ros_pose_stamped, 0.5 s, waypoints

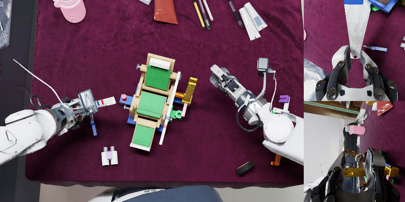R 487 -153 206, 74 65 -15, 2 -26 -97, 42. L 384 235 132, 44 -44 -78, -88 -37 -29, 18. Camera 118 21 1326, 24 0 -97, 2 -100 0
right_pose: {position: {x: 0.4872, y: -0.1533, z: 0.2059}, orientation: {x: -0.721, y: 0.240, z: -0.330, w: 0.561}}
right_gripper: {position: 0.0417}
left_pose: {position: {x: 0.3843, y: 0.2354, z: 0.1324}, orientation: {x: 0.762, y: -0.558, z: 0.325, w: 0.048}}
left_gripper: {position: 0.0184}

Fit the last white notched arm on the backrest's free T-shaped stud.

right_pose: {position: {x: 0.4870, y: -0.1531, z: 0.2061}, orientation: {x: -0.721, y: 0.239, z: -0.330, w: 0.561}}
right_gripper: {position: 0.0427}
left_pose: {position: {x: 0.4378, y: 0.1747, z: 0.1520}, orientation: {x: 0.511, y: -0.689, z: 0.509, w: 0.066}}
left_gripper: {position: 0.0000}
